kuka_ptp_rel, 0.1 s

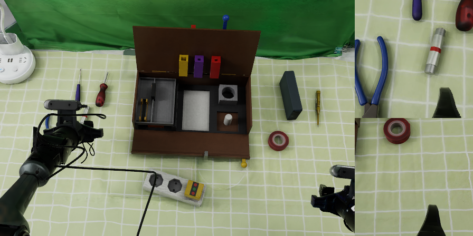R joints -16 55 -37 16 42 -24, 249 -328 176, 57 1 -82, 1 -100 -1, 47. L joints -4 93 -51 6 15 -10, 399 292 91, 59 0 -81, 6 -100 5, 41. Camera 11 9 1027, 42 3 -91, 7 -100 0

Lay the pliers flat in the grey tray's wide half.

R: GRIP(48.5)
L: PTP_REL {A1 1.90, A2 -0.99, A3 2.49, A4 -1.26, A5 -2.40, A6 1.87}
L: GRIP(41.5)
